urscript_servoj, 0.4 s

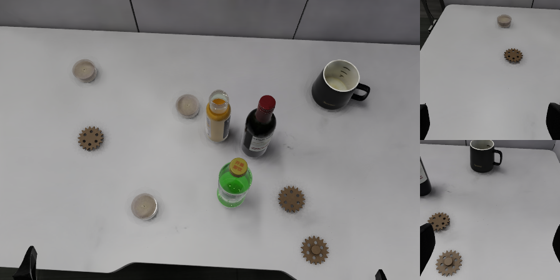R joints 4 0 -25 -3 58 -1, 118 -313 239, 88 2 -47, 3 -100 1, 99. L joints 2 0 -26 6 64 -5, 105 333 234, 81 14 -56, 15 -99 -2, 99. Camera 96 -1 865, 34 2 -94, 7 -100 0
servoj([0.0683, 0.0054, -0.4285, -0.0538, 1.0072, -0.0161]) # right
rq_move(0) # right
servoj([0.0283, 0.0042, -0.4569, 0.1093, 1.1118, -0.0941]) # left
rq_move(0) # left

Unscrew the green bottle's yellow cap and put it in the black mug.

servoj([0.1872, 0.3136, -0.5375, 0.0571, 0.9818, 0.0690]) # right
rq_move(127) # right
servoj([-0.1051, 0.1711, -0.3966, -0.0408, 0.9546, -0.0212]) # left
rq_move(34) # left
